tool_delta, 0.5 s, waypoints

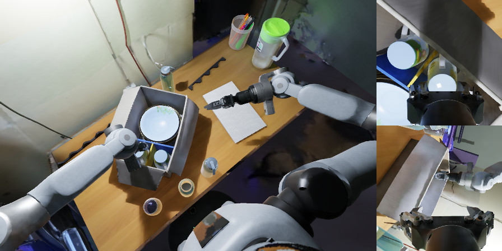R 67 670 354, -94 28 -18, -19 -89 -40, 102. L -228 867 235, -5 98 17, -90 3 -43, 69. Camera 963, 0 92 39, 100 0 0

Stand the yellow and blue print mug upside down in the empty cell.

R500500500500500500501 L502501508500500500459
